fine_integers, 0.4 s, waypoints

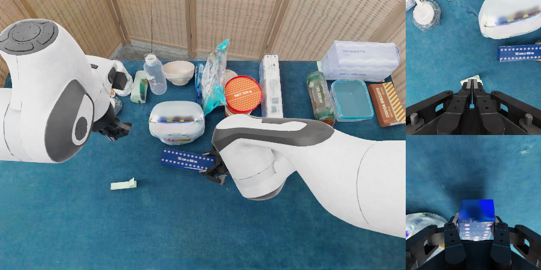R 451 14 51, 4 61 -79, -100 7 0, 41. L 444 238 249, 0 0 -100, -15 -99 0, 1. Camera 237 9 835, 36 3 -93, 10 -99 1
45109,1419,5123,-17692,18901,6074,4135,44403,23769,24910,31316,-2324,20,110

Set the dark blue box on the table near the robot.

42657,-7042,5437,-18131,18640,6304,119,44834,22923,24427,31342,-1937,18,3
